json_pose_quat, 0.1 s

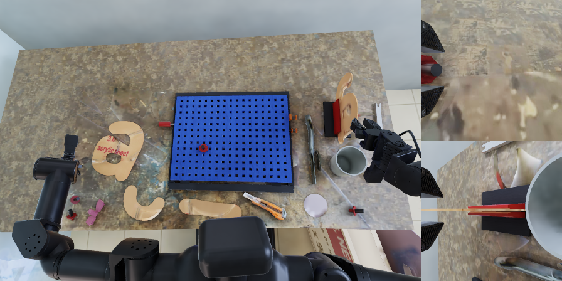R 474 -474 215, 71 -5 -70, 7 100 0, 30. L 368 757 34, 21 54 -81, 0 -83 -56, 41. Camera 145 -14 1127, 28 9 -95, 1 -100 -9
{"right": {"position": [0.474, -0.474, 0.215], "rotation": [0.386, 0.031, 0.922, -0.015], "gripper": 0.030}, "left": {"position": [0.368, 0.757, 0.034], "rotation": [0.290, -0.951, 0.031, -0.101], "gripper": 0.041}}

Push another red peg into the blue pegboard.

{"right": {"position": [0.474, -0.473, 0.214], "rotation": [0.387, 0.031, 0.922, -0.015], "gripper": 0.029}, "left": {"position": [0.368, 0.757, 0.032], "rotation": [0.289, -0.951, 0.030, -0.105], "gripper": 0.000}}
